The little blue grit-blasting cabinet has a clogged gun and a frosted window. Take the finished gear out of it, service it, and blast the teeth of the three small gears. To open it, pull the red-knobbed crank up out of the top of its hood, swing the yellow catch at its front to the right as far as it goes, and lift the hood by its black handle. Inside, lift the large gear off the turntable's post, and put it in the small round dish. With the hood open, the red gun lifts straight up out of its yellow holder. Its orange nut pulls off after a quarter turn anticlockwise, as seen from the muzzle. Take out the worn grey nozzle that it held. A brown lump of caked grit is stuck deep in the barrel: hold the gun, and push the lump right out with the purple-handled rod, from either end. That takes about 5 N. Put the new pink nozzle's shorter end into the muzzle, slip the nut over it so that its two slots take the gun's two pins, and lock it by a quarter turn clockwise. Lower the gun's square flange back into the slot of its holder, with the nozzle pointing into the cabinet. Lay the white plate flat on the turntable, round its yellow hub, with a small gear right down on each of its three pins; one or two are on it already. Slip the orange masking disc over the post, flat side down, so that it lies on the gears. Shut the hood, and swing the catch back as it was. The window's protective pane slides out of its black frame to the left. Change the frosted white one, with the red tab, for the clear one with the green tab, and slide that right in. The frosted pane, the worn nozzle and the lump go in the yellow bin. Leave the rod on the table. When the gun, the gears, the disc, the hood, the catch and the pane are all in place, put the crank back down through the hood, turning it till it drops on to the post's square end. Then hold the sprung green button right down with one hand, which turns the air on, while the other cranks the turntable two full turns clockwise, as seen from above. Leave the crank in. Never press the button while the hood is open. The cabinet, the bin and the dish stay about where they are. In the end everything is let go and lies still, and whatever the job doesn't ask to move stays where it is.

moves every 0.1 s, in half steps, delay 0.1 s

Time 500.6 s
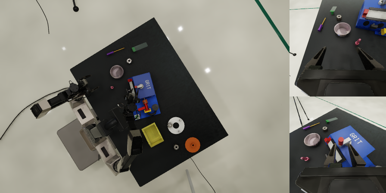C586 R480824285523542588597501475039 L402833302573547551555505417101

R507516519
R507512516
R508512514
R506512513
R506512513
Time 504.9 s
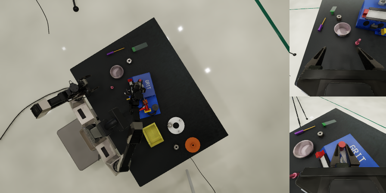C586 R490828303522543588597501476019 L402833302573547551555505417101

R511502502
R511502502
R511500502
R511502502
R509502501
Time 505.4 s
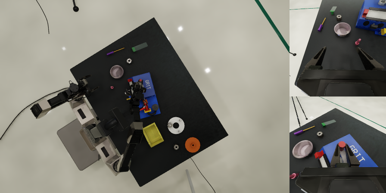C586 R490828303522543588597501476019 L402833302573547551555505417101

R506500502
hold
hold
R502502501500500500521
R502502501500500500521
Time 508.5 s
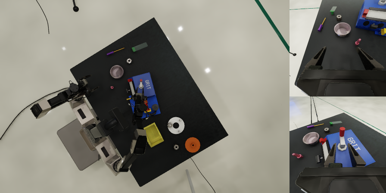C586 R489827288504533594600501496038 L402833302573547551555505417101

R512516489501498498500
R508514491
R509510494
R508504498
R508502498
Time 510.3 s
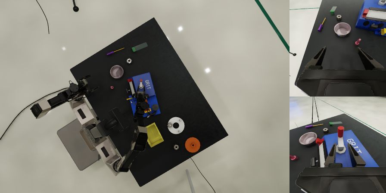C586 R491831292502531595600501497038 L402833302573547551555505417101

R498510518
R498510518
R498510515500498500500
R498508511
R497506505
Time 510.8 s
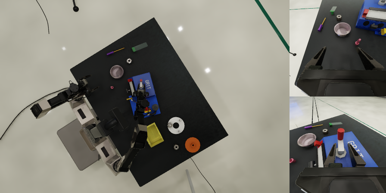C586 R491832296502530595600500498038 L402833302573547551555505417101

R499504502
hold
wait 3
R499502502500500500462
R499502502500500500462
R500500500500500500476
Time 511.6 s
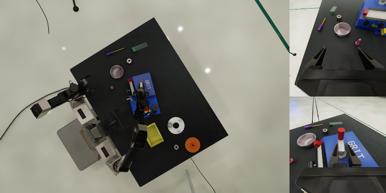C586 R491833296501531595600501498021 L402833302573547551555505417101

R500500500500500500484
R500500500500500500484
R500500500500500500484
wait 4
R500490500 L519486507487500506460
R500478500 L538472515472498511460
R500470500 L563472516466500516460
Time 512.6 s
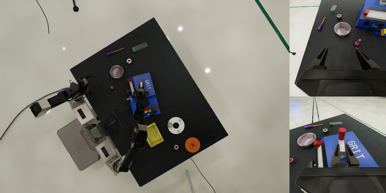C586 R491833296501531595600501499018 L404832303571550549556502417078

R500464500 L574482514467504522460
R503462499 L554494513478502519463
R503456499 L558502506482502517479
R502456501 L568506498482502517493
R502460501 L582506486481510519500
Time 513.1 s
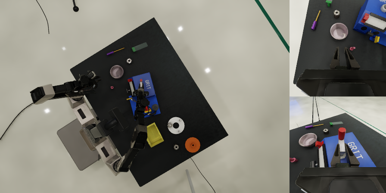C586 R491830296501533594600501499018 L417828307563567539559492419021

R502462497507500500490 L584516472484514518500
R504464490512502500490 L577520480489506517500
R506464487514502500490 L575522474491506518500
R514472471519504500490 L571524469494506517500
R518478457526504500490 L569526461495508516500
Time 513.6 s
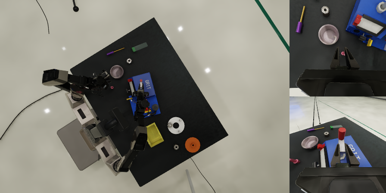C586 R491825295501527596600500499018 L435830303556578529556490417020

R521488447528506501490 L565528456496508514500
R523494437525506502490 L561528451497506512500
R524494428522506502490 L559530447500508512500
R529490424522508502490 L556532445500508512500
R527488423516508501490 L550532444501508510500
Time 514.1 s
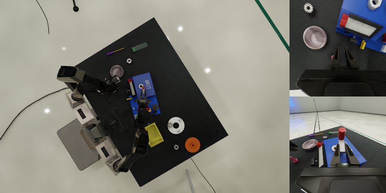C586 R496823281505506600600502494018 L450835293550583525553493415020

R525492423508506503490 L545532441502508508500
R526490424505506503490 L541530438502508508500
R521484447504506500490 L528522456501506506500
R520486446499506502490 L524522454501506506500
R522490436493506503490 L526522448502506504500
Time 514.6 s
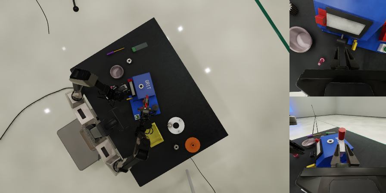C586 R502824266510503599599504490018 L458841281546586523549497413020

R527486423492508502490 L532526435504508505500
R520482446497506501490 L521524452504506505500
R517484447496504502490 L509514475
R521490437493506503490 L502504494
R527490423491508504490
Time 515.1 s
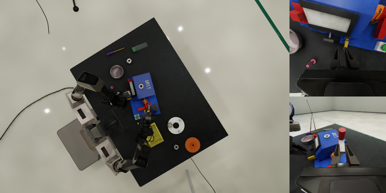C586 R507824252515510598599505485018 L463846272544587523546501411020

R518484445496506500490
R518484445496506500490
R519490436493506503490
R527490423491508504490
R519486448494504501490
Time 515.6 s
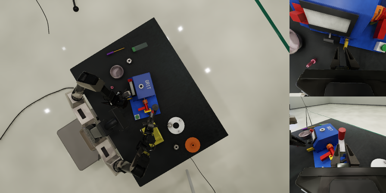C586 R512824237519519596598506480018 L463845272544586523546500411020

R519486448496506500490
R519490436494506501490
R525492423491508504490
R517488447494506501490
R519486448494506498490
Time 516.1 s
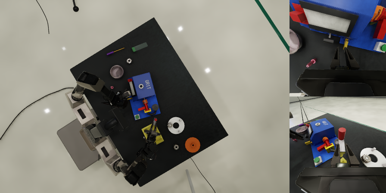C586 R517824223522526594597507475018 L463845272544586523546500411020

R519492436492506502490
R526492424490510501490
R518490450494508498490
R518492450493506500490
R518494438492504502490
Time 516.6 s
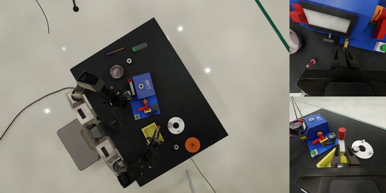C586 R522824209526534590595506470018 L463845272545586523546500411020

R529494424490510501490
R520490449494508498490
R519494451491508499490
R520496442490506501490
R529496428488508500490
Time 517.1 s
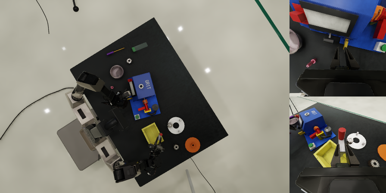C586 R526824195529541586594507466018 L463845272544586523546500411020

R519496451491506499490
R521508452486506503490
R520518442482504505490
R528522430479510508490
R518514457487508506490
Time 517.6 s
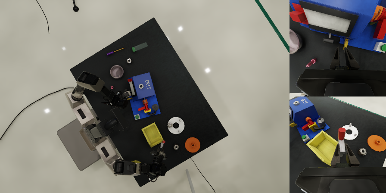C586 R531826181531553579592503461018 L463845272544586523546500411020

R516522463485506509490
R516536456475504510490
R518534457478506512490
R515542462477506514490
R516554460470506514490
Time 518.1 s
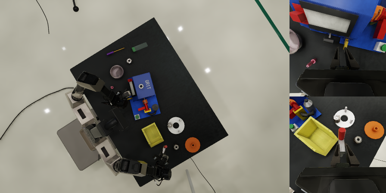C586 R535834170530568566590502457018 L463845272544586523546500411020

R508538477481502512490
R507542481481500512490
R508552472473502513490
R507538481482500510490
R504540490490500508490
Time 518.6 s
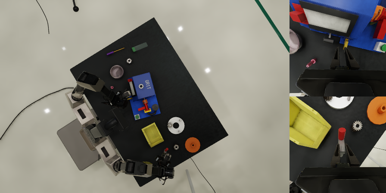C586 R537845161525584548588501453018 L463845272544586523546500411020

R503542492491500506490
R502542494492500505490
R499540494494500506490
R498532499495500504490
R498524499
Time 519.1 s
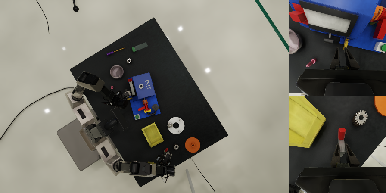C586 R539854159522589541588500453018 L463845272544586523546500411020

R497520501498500503490
R497516501
R498514503
R498512503
R497512505
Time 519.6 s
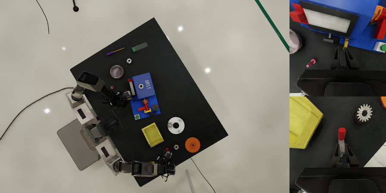C586 R539858158521590539588500453018 L463845272544586523546500411020

R497510505
R497510505
R498508503
R498508503
R497508505
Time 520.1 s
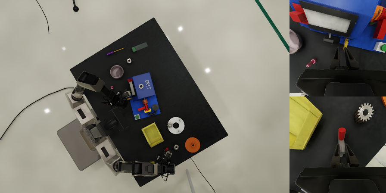C586 R539858158521589539588500452018 L463845272544586523546500411020

R495508504
R495508504
R496508502
R496508502
R496508502
R496508502
R496508502
R496508502
R496508502
R496508502
R496508502499500502514
R496508502499500502514
R496506502501500503512
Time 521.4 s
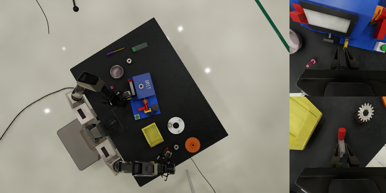C586 R539859158521590539588500453024 L463845272544586523546500411020

hold
R500496500
hold
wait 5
R495472490 L500508500500500500480
R488446478 L500516500500498500480
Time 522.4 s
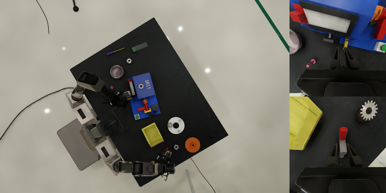C586 R538860158520590539588501453031 L463845272544586523546500411020

R494436472 L498518499500498500492
R499460483 L494524501
R503484492 L496528502
R503498499 L496530502
R504500498 L494532501
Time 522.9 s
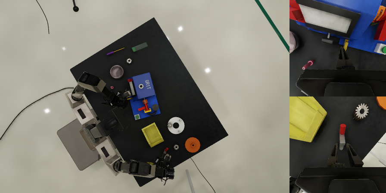C586 R536851155520590540588501452031 L464849271546586524548499412000

L494532501501498503500
L494532501
L493530496501490503500
L492526490501480503500
L492516486501476503500
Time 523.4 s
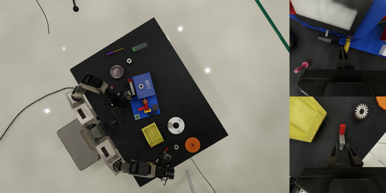C586 R536851155520590539588501452031 L463855271544586526553499415000

L496508481501478503500
L501504479499478502500
L505504477500476500500
L507504478500474500500
L506504475499474502500
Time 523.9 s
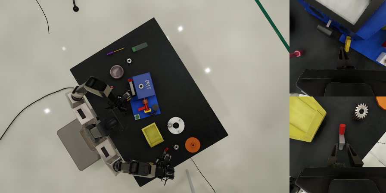C586 R536851155520590539588501452031 L462856268536586536572499430000

L509504478501474503500
L513504480502474501500
L516504482502474501500
L516504482501474503500
L517504485499476502500
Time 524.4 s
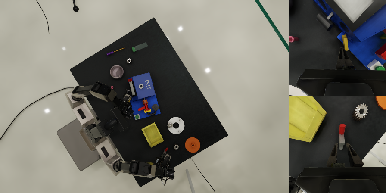C586 R536851155520590539588501452031 L464856264525586544587500451000

L517506487500478500500
L511504493500486500500
L511506493500486500500
L513504494500480500500
L512504496500486500500
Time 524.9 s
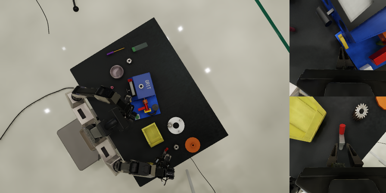C586 R536851155520590539588501452031 L467856262517586547594500467000

L512506496499488502500
L512504500499482502500
L511504502500486500500
L506506502
L505504503
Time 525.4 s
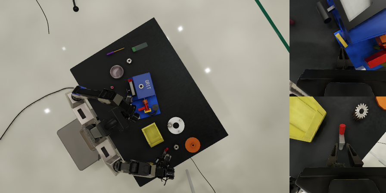C586 R536851155520590539588501452031 L468856261511587548597500477000

L504502505
L504502505
L504502505
L503502502
L503500502
L503500502
L503500502
L503500502
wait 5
L494496506501516498540
L483492508501532498540
L485482509500530496540
L495470508498522489526
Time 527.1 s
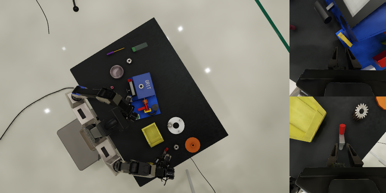C586 R536851155520590539588501452031 L465858262514587547593506463034

L505464503498514489513
L486466503497512501500
L480470502502520501500
L475470506503530499500
L475476510502532497500
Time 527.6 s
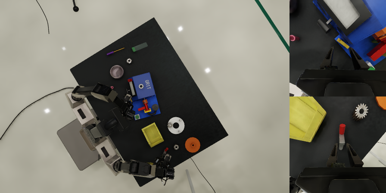C586 R536851155520590539588501452031 L466851265527585545588498452053

L476482516504528493500
L474492522507532493500
L473498523508538491500
L470498528507538488500
L469498530507536488500
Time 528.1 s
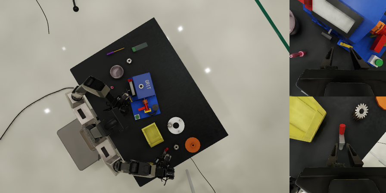C586 R536851155520590539588501452031 L464848270546578541570496429053

L469500530507536488500
L470504528509536489500
L475506517505522496500
L475506513502520497500
L482506510503528495500
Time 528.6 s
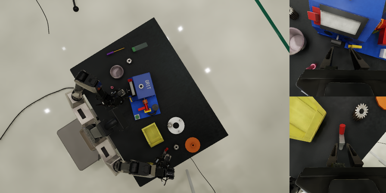C586 R536851155520590539588501452031 L461847277563570534550497414053

L477508514506526494500
L481508507504516498500
L483508501502514501500
L486508500503518499500
L485506505504520498500
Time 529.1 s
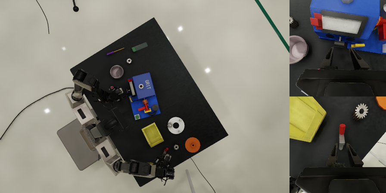C586 R536851155520590539588501452031 L460847281571564528538498408053

L482508505504520498500
L483508504503518499500
L484510499501512503500
L487508494500508504500
L490506489500506504500
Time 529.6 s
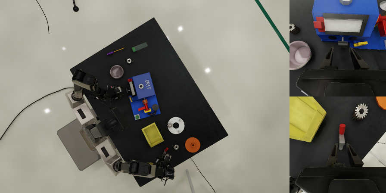C586 R536851155520590539588501452031 L458847284576561523529499404053

L491506487500506504500
L492508486498506503500
L493508489498506503500
L494506491501506503500
L495504492
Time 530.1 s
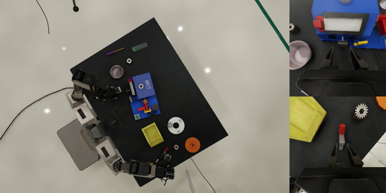C586 R536851155520590539588501452031 L458847283576561522528500404053

L497502493
hold
hold
hold
L512510503
L522520507
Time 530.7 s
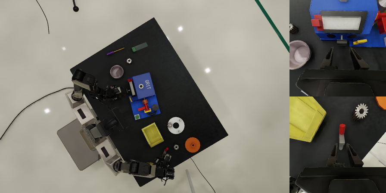C586 R536851155520590539588501452031 L457847282576562521526500404053

L522526509
L520522510
L516516508
L515512507
L515512507
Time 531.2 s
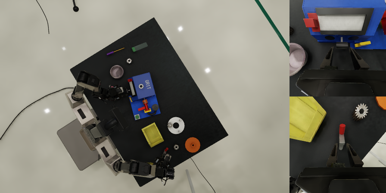C586 R536851155520590539588501452031 L461852283576562520526500403053

L515510507
L515510507
L511508505
L507504504
L505502503
